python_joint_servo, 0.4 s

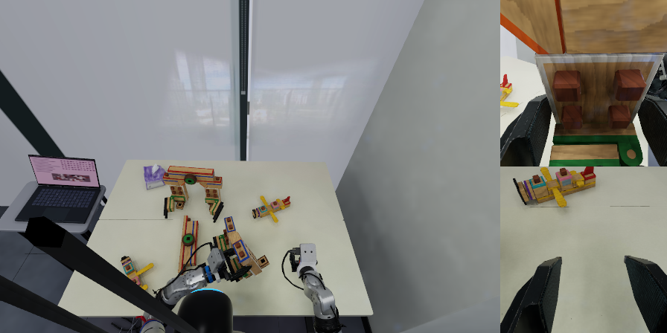R joints -6 -55 -35 -26 78 67 -17, 301 -279 150, 86 0 -51, 0 -100 -1, 49. L joints -42 27 -19 -39 -67 49 5, 252 -78 230, 39 -92 2, -91 -38 13, 64. Camera -62 -68 1000, 68 -4 -73, -3 -100 2
right.servo_j([-0.103, -0.966, -0.604, -0.459, 1.369, 1.177, -0.304])
right.gripper.move(0.049)
left.servo_j([-0.739, 0.473, -0.332, -0.677, -1.163, 0.850, 0.088])
left.gripper.move(0.064)

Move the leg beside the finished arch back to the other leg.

left.servo_j([-0.776, 0.405, -0.522, -0.566, -0.984, 0.837, 0.096])
left.gripper.move(0.023)
